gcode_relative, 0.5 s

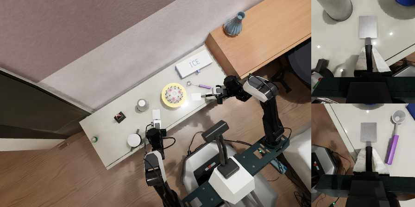R 365 -211 23, 43 64 -64, 83 -56 0, 16. L 404 154 29, 54 -36 -76, -55 -83 0, 16. Camera 350 197 1418, 12 -8 -99, -59 -81 0

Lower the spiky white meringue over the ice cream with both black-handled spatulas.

T1 G91 G1 X0.0 Y0.0 Z0.0 A0.0 B0.0 C0.0 S0.0
T2 G91 G1 X0.2 Y0.4 Z-1.5 A0.0 B0.0 C0.0 S0.0
